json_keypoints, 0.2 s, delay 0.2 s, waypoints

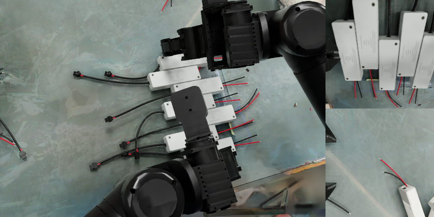R 458 -186 22, 35 -1 -94, -1 -100 0, 61. L 216 -177 24, 8 -50 -86, 0 -87 50, 0. Camera 184 171 713, 21 -37 -91, -28 -91 31
{"right": {"points": [416.1, -185.0, 134.5, 458.6, -145.4, 22.0, 457.4, -226.3, 22.2]}, "left": {"points": [205.6, -117.6, 127.4, 215.7, -186.1, 28.9, 215.8, -168.8, 18.9]}}

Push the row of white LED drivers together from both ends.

{"right": {"points": [428.4, -183.1, 140.0, 469.5, -143.9, 26.9, 468.6, -224.1, 27.3]}, "left": {"points": [195.2, -114.7, 137.4, 206.2, -183.1, 38.9, 206.2, -165.8, 28.9]}}
